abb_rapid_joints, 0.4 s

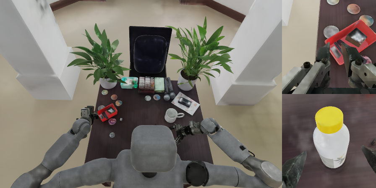R joints -130 5 85 124 46 -10 -56, 280 -144 130, 0 76 -65, 100 0 0, 88. L joints -42 14 75 -135 -109 36 -38, 427 373 169, 71 1 -70, 1 -100 0, 19. Camera -154 47 1286, 56 0 -83, 3 -100 2
T_ROB_R: MoveAbsJ [-130.1,4.6,84.8,124.1,46.5,-9.8,-56.2], vmax, fine, tool0;
T_ROB_R: g_MoveTo 87.8;
T_ROB_L: MoveAbsJ [-41.9,13.7,75.4,-134.9,-108.8,36.2,-38.1], vmax, fine, tool0;
T_ROB_L: g_MoveTo 18.9;

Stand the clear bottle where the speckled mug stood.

T_ROB_R: MoveAbsJ [-131.6,1.7,82.9,124.7,46.8,-9.0,-51.7], vmax, fine, tool0;
T_ROB_R: g_MoveTo 88.2;
T_ROB_L: g_MoveTo 19.3;
